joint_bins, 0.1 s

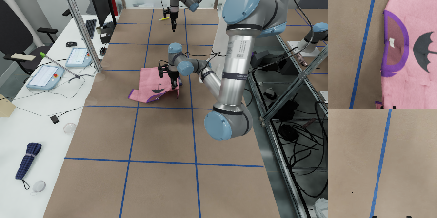R joints 41 -98 125 -81 117 48, 345 -435 141, 0 0 -100, 16 -99 0, 44. L joints -35 -98 -124 -88 -113 -75, 348 316 144, 0 0 -100, 17 -98 0, 12. Camera 379 1116 1001, 3 -58 -81, -100 -3 -1

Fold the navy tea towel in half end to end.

128 128 128 128 128 128 128 130 131 132 121 129 127 0
